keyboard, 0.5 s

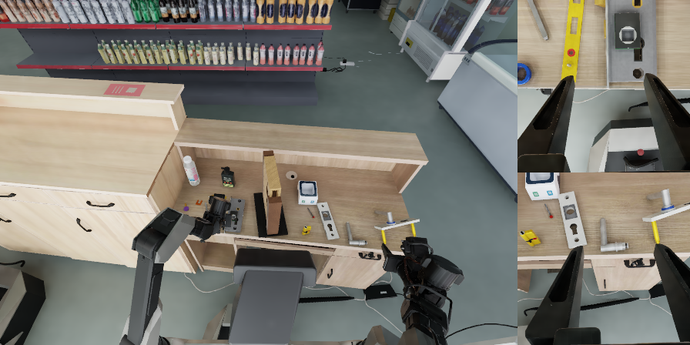R 405 687 290, 10 46 88, 99 0 -11, 51. L -157 861 499, 2 75 66, 100 5 -8, 51. Camera 1013, 0 76 65, 100 0 0

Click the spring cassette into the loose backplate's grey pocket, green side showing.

R> x1 L> d23 f42 w32 k5 j2 x1
